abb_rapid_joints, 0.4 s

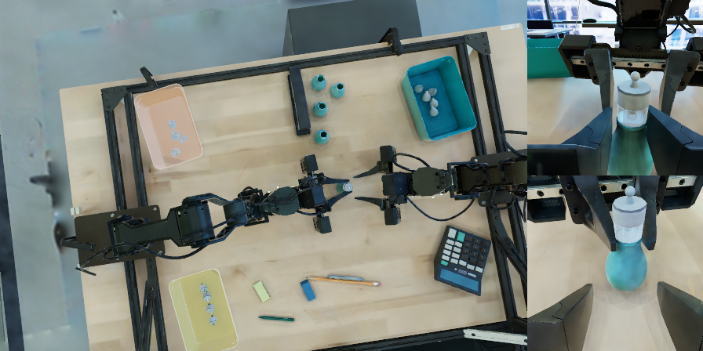R joints -3 103 14 61 1 0, 30 -109 35, 9 87 -49, 99 -10 1, 46. L joints 5 134 49 79 1 2, 34 -66 58, 6 -99 -11, -100 -6 -2, 22. Camera 34 131 1009, 6 -1 -100, -15 -99 0
T_ROB_R: MoveAbsJ [-3.1,102.7,13.5,60.9,1.0,-0.1], vmax, fine, tool0;
T_ROB_R: g_MoveTo 45.9;
T_ROB_L: MoveAbsJ [5.1,134.0,49.4,78.8,0.6,1.9], vmax, fine, tool0;
T_ROB_L: g_MoveTo 21.6;

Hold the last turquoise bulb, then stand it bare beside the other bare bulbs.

T_ROB_R: MoveAbsJ [-2.7,107.0,15.8,63.4,1.6,0.3], vmax, fine, tool0;
T_ROB_R: g_MoveTo 46.4;
T_ROB_L: g_MoveTo 6.7;
